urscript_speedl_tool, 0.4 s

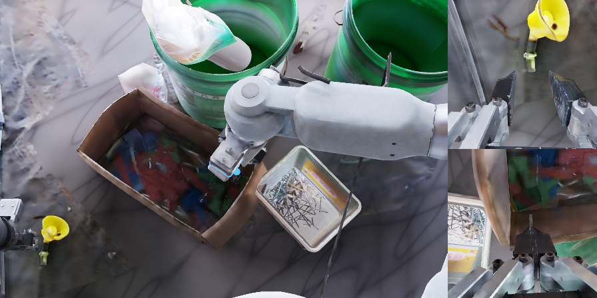R 28 985 305, -7 100 4, -81 -8 58, 1. L -421 1085 138, 0 100 0, 100 0 3, 33. Camera 1188, 0 95 32, 100 0 0

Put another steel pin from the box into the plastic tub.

speedl(in_tool([-0.025, -0.118, -0.005, 0.05, 0.00, 0.01]), a=5) # right
rq_move(255) # right
speedl(in_tool([0.000, 0.000, 0.000, 0.00, 0.00, 0.00]), a=5) # left
rq_move(176) # left
